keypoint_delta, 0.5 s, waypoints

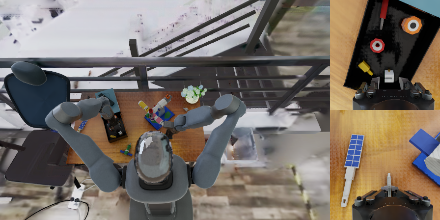R -2 1355 507, -35 94 3, 5 -1 100, 8. L -343 1325 548, 18 96 -20, 75 0 66, 44. Camera 1370, 0 88 48, 100 0 0

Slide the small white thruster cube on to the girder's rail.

R500500500501500508500500492 L507526494496501496503501502
